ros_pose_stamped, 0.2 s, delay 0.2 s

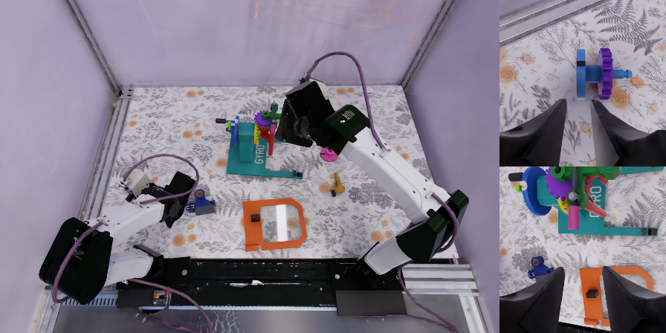R 309 -65 286, 67 23 -71, -4 -94 -35, 40. L 220 364 82, 48 79 -38, 87 -50 6, 24. Camera -194 15 965, 51 2 -86, 1 -100 -1
right_pose: {position: {x: 0.3095, y: -0.0654, z: 0.2856}, orientation: {x: -0.920, y: 0.080, z: -0.348, w: 0.158}}
right_gripper: {position: 0.0404}
left_pose: {position: {x: 0.2200, y: 0.3638, z: 0.0819}, orientation: {x: -0.710, y: -0.431, z: -0.495, w: 0.256}}
left_gripper: {position: 0.0236}

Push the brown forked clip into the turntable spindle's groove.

right_pose: {position: {x: 0.3095, y: -0.0656, z: 0.2855}, orientation: {x: -0.920, y: 0.081, z: -0.348, w: 0.158}}
right_gripper: {position: 0.0410}
left_pose: {position: {x: 0.2305, y: 0.3735, z: 0.0547}, orientation: {x: -0.716, y: -0.428, z: -0.490, w: 0.254}}
left_gripper: {position: 0.0241}
